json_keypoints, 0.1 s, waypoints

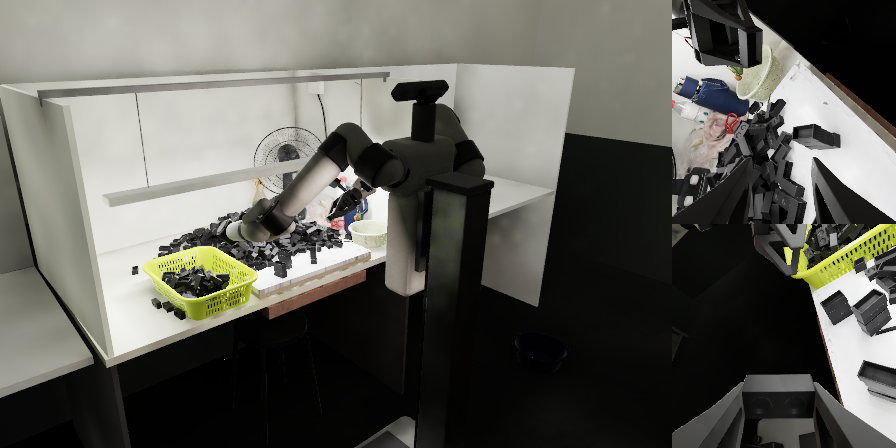R 427 -72 182, -18 92 -35, 82 -5 -57, 41. L 450 95 177, -5 -93 -37, -61 32 -73, 37. Camera -848 990 753, 72 -60 -34, -64 -77 0
{"right": {"points": [448.9, -182.6, 224.0, 402.2, -70.5, 199.7, 452.5, -73.8, 164.9]}, "left": {"points": [455.8, 206.5, 222.3, 433.2, 104.5, 156.7, 467.5, 86.2, 197.9]}}

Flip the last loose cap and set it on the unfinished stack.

{"right": {"points": [451.1, -173.7, 219.0, 411.0, -58.2, 204.7, 454.9, -60.3, 171.3]}, "left": {"points": [451.4, 203.2, 215.5, 429.6, 95.2, 159.9, 466.1, 81.4, 202.3]}}
